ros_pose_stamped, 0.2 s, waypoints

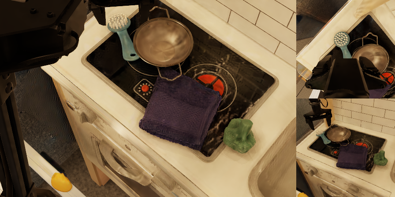R 314 152 80, 6 2 -100, 70 -71 3, 56. Camera 16 -158 612, 35 30 -89, 65 -76 0
pose: {position: {x: 0.3139, y: 0.1520, z: 0.0804}, orientation: {x: 0.924, y: 0.381, z: 0.031, w: 0.001}}
gripper: {position: 0.0560}

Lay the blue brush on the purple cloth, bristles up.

pose: {position: {x: 0.3179, y: 0.1629, z: 0.0694}, orientation: {x: 0.903, y: 0.429, z: 0.015, w: 0.001}}
